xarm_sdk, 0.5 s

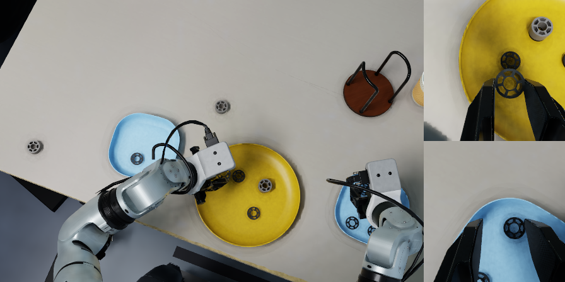R 392 -183 45, 52 34 -78, 55 -83 0, 37. L 306 70 50, 44 -46 -77, -71 -70 1, 25. Camera 89 -7 1017, 27 12 -96, 41 -91 0
right.set_servo_cartesian([392.2, -183.1, 45.4, 180.0, -38.5, 33.7])
right.set_gripper_position(380)
left.set_servo_cartesian([306.1, 69.6, 49.8, 179.2, -39.6, -44.9])
left.set_gripper_position(262)

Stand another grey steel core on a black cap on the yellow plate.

right.set_servo_cartesian([394.8, -193.5, 44.1, 180.3, -39.1, 31.9])
right.set_gripper_position(393)
left.set_servo_cartesian([300.1, 64.4, 48.0, 179.3, -39.5, -45.5])
left.set_gripper_position(146)
